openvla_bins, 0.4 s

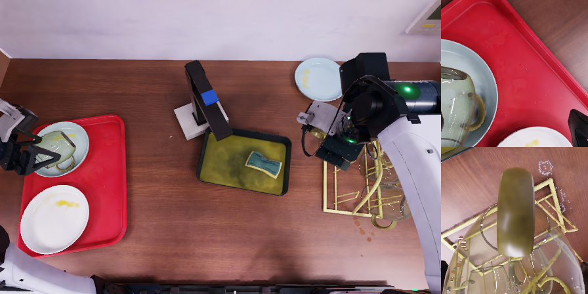R 275 -16 542, 24 17 96, 51 -86 3, 91. L -439 4 587, 45 4 89, 78 46 -42, 95. Camera 707, 0 -36 -93

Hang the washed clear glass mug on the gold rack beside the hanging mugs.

128 128 128 129 128 127 134 103 124 141 144 123 143 255
